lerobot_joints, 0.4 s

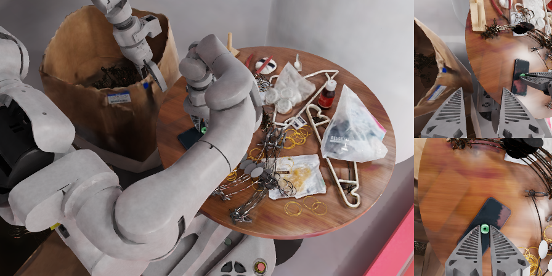R joints 6 7 -117 -58 162 -43 -51, 479 130 28, 10 4 -99, 42 -91 1, 20. L joints -56 76 157 -108 -138 50 31, 440 331 123, 18 -16 -97, 2 -99 17, 95. Camera -78 -486 1104, 40 44 -80, 73 -68 0
{"right_j1.pos": 6.0, "right_j2.pos": 7.2, "right_j3.pos": -117.1, "right_j4.pos": -58.1, "right_j5.pos": 161.6, "right_j6.pos": -43.3, "right_j7.pos": -50.7, "right_grip.pos": 17, "left_j1.pos": -55.9, "left_j2.pos": 75.9, "left_j3.pos": 157.0, "left_j4.pos": -107.6, "left_j5.pos": -138.5, "left_j6.pos": 50.5, "left_j7.pos": 30.8, "left_grip.pos": 79}

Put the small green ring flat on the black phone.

{"right_j1.pos": 6.0, "right_j2.pos": 7.2, "right_j3.pos": -117.1, "right_j4.pos": -57.9, "right_j5.pos": 161.3, "right_j6.pos": -43.9, "right_j7.pos": -50.1, "right_grip.pos": 38, "left_j1.pos": -55.9, "left_j2.pos": 75.9, "left_j3.pos": 157.0, "left_j4.pos": -107.6, "left_j5.pos": -138.5, "left_j6.pos": 50.5, "left_j7.pos": 30.8, "left_grip.pos": 80}
